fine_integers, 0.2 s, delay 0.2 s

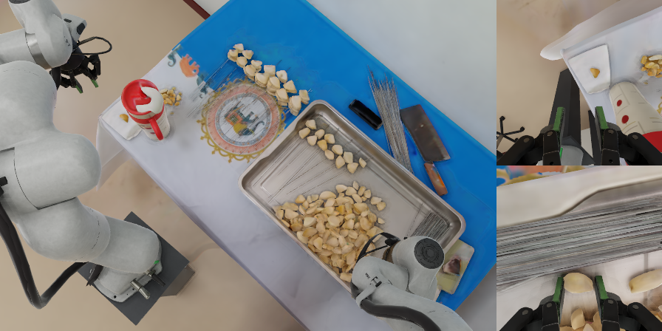R 441 -283 11, -1 0 -100, -98 21 1, 40. L 268 690 197, -8 -16 -98, 89 -46 0, 41. Camera 133 -17 1363, 20 17 -97, 64 -77 0
44116,-28300,1148,19720,-24439,-114,4000,26849,69011,19664,26009,15757,-2322,4072

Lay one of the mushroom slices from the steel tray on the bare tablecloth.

44130,-28330,1180,19726,-24433,-115,3446,26848,69016,19661,26012,15755,-2323,4083
